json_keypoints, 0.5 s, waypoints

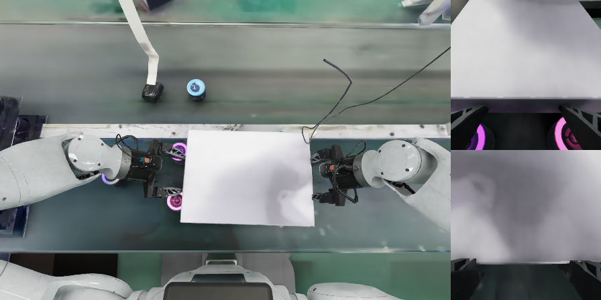R 274 -246 116, 2 47 -88, 100 -4 0, 78. L 286 112 111, -2 -75 -67, -100 3 0, 79. Camera 150 -7 847, 27 0 -96, 1 -100 0
{"right": {"points": [271.9, -302.7, 221.9, 225.1, -244.5, 115.9, 323.1, -248.2, 116.0]}, "left": {"points": [288.9, 201.0, 191.2, 236.8, 113.0, 111.3, 335.6, 110.2, 111.2]}}

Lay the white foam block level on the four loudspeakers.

{"right": {"points": [279.6, -269.6, 221.7, 230.8, -208.2, 118.3, 329.6, -209.9, 117.8]}, "left": {"points": [288.0, 229.4, 191.3, 237.1, 137.8, 114.8, 335.9, 136.2, 114.7]}}
